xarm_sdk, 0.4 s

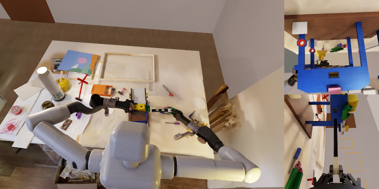R 397 -235 121, 64 77 -1, 1 0 100, 12. L 379 21 175, 11 -93 -35, 99 11 2, 42. Camera -195 -36 1152, 57 1 -82, 6 -100 3
right.set_servo_cartesian([397.1, -235.5, 121.2, 90.3, -0.4, 140.2])
right.set_gripper_position(142)
left.set_servo_cartesian([378.6, 21.0, 175.1, 176.6, 69.2, 93.0])
left.set_gripper_position(507)

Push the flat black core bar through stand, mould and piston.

right.set_servo_cartesian([397.2, -235.5, 121.3, 90.3, -0.4, 140.3])
right.set_gripper_position(0)
left.set_servo_cartesian([379.0, 21.2, 177.7, 176.8, 69.0, 93.3])
left.set_gripper_position(360)
